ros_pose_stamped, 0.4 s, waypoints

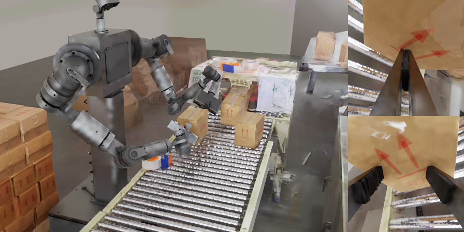R 339 168 119, -18 91 -38, 88 -3 -48, 62. L 353 394 122, -19 -69 -69, -79 -31 52, 0. Camera 937 -1678 925, -32 88 -34, 94 34 0
right_pose: {position: {x: 0.3394, y: 0.1679, z: 0.1189}, orientation: {x: -0.681, y: -0.476, z: -0.225, w: 0.509}}
right_gripper: {position: 0.0615}
left_pose: {position: {x: 0.3529, y: 0.3935, z: 0.1218}, orientation: {x: 0.804, y: -0.448, z: 0.095, w: 0.379}}
left_gripper: {position: 0.0000}

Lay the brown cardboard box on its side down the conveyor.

right_pose: {position: {x: 0.3521, y: 0.1476, z: 0.1286}, orientation: {x: -0.673, y: -0.501, z: -0.231, w: 0.493}}
left_pose: {position: {x: 0.3617, y: 0.3701, z: 0.1307}, orientation: {x: 0.796, y: -0.461, z: 0.114, w: 0.375}}
